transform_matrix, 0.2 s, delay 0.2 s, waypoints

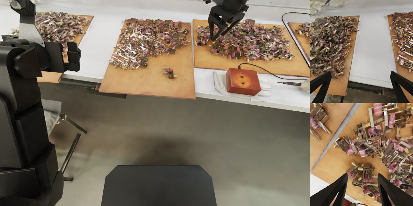R 678 -204 59, 0 1 -100, 59 -81 -1, 50. L 530 287 108, 84 8 -54, 0 -99 -13, 99. Base. Camera 219 23 366, 50 0 -87, 0 -100 0
right matrix: 0.809 0.588 -0.002 0.678 0.588 -0.809 0.006 -0.204 0.002 -0.006 -1.000 0.059; gripper: 0.050
left matrix: 0.542 0.004 0.840 0.530 -0.111 -0.991 0.077 0.287 0.833 -0.135 -0.537 0.108; gripper: 0.099
base: 0.000 0.000 0.000

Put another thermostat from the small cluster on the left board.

right matrix: 0.806 0.592 -0.011 0.678 0.592 -0.806 0.011 -0.206 -0.002 -0.015 -1.000 0.045
left matrix: 0.547 0.013 0.837 0.530 -0.107 -0.991 0.085 0.287 0.831 -0.137 -0.540 0.107
